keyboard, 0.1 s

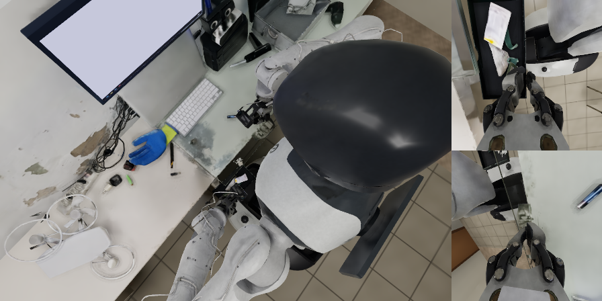R 141 898 321, -6 92 -39, -57 29 77, 0. L 34 1003 -3, 40 83 39, 68 2 -74, 2. Camera 983, 0 98 22, 100 0 0

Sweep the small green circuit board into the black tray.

R> d7 r3 w16 i1 j1 L> a14 s17 x2
